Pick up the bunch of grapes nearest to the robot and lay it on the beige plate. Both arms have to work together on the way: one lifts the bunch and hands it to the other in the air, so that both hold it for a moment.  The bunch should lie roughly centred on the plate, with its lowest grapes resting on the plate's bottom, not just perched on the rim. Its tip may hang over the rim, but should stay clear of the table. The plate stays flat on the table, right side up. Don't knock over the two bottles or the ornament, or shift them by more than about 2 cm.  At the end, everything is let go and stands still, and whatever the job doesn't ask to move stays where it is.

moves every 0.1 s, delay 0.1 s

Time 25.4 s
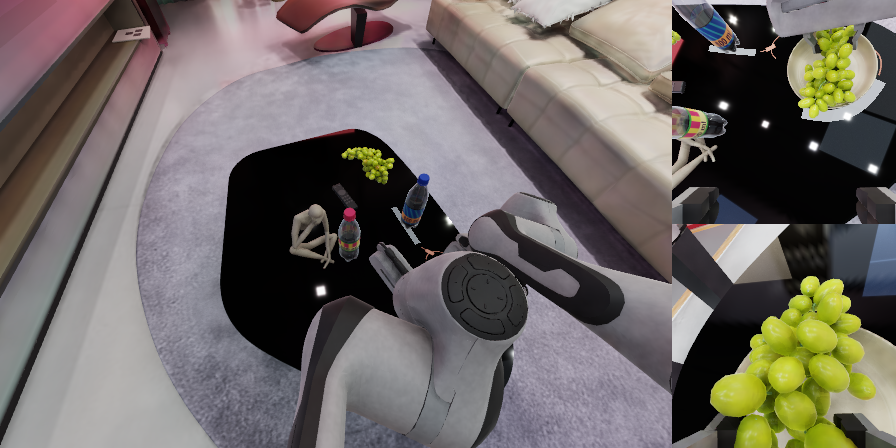C556 R576666307467585458463529588048e596567221 L528619291499596527555523420077e494535169

R502503503
R501500502
hold
hold
hold
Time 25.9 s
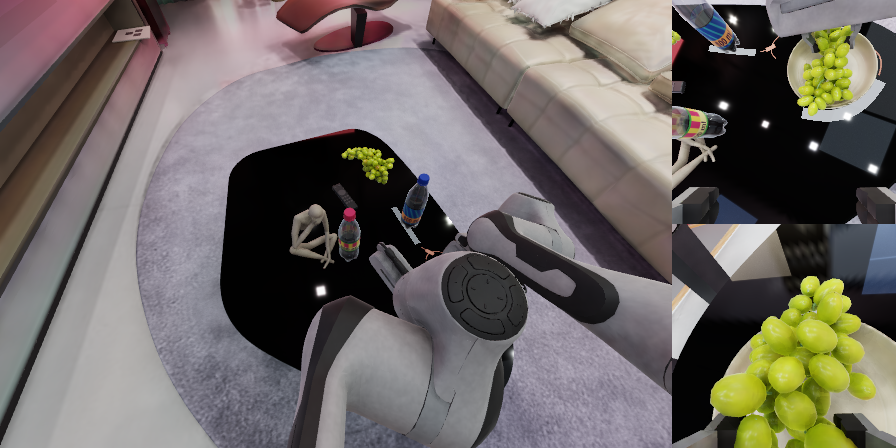C556 R577667308468585459463529588048e597569222 L528619291499596527555523420077e494535169

hold
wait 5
R500499499500500499530
R500499499500500499530
R500499499500500499520
hold
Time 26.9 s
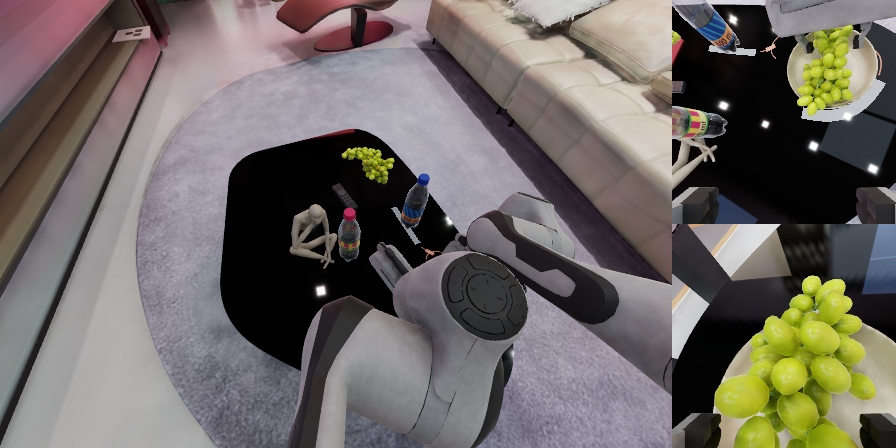C556 R576667308468586459463529588078e597569222 L528619291499596527555523420077e494535169

hold
hold
hold
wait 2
R504489504
R509478509
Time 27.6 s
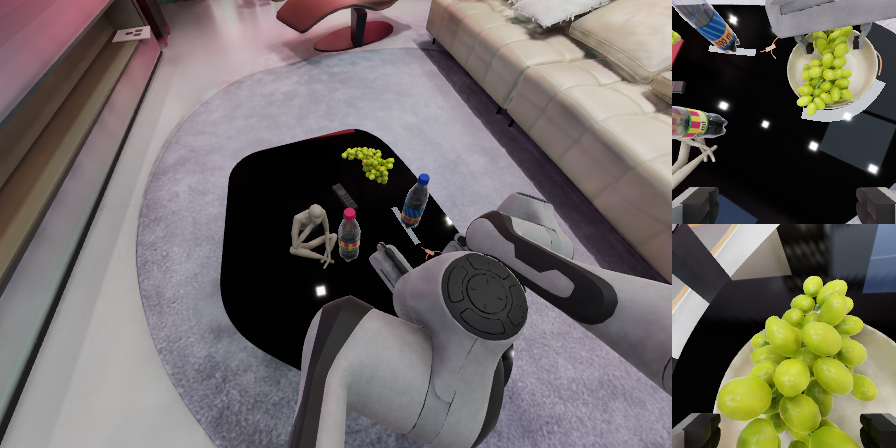C556 R576667308469586459463529588078e597569222 L528619291499596527555523420077e494535169

R515461517
R521446524
R523444526
R523448526
R516469518
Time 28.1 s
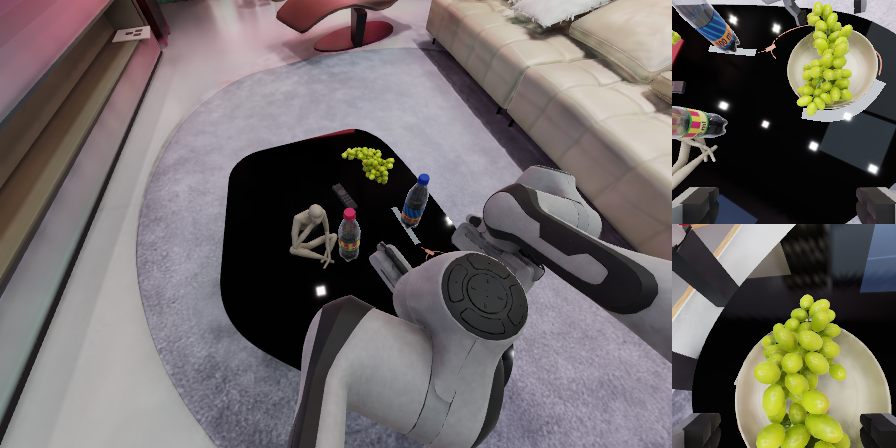C556 R581651315470586460464529589078e599568222 L528619291499596527555523420077e494535169

R508488511
R502504506
R499512504
R499512503
R499509503
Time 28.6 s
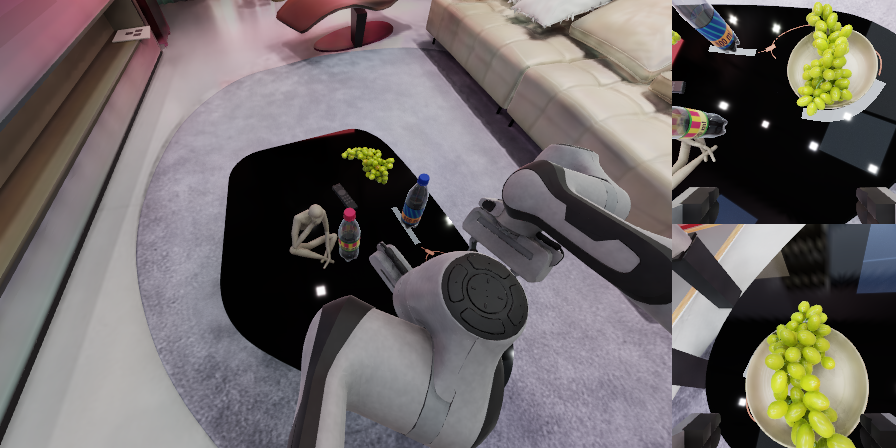C556 R584644318469586460464528589078e602570223 L528619291499596527555523420077e494535169

R500505503
R501501502
R501499501
R501497500
R501498499
